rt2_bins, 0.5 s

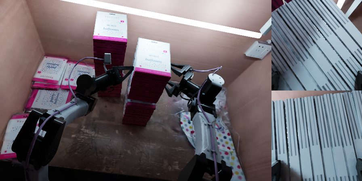R 474 -185 356, 58 81 -7, -13 0 -99, 90. L 467 -32 353, 44 -83 33, -60 0 80, 89. Camera 9 -8 893, 55 -8 -83, 8 -98 15

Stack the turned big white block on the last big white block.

0 135 123 104 129 134 126 0 138 131 103 129 134 124 0
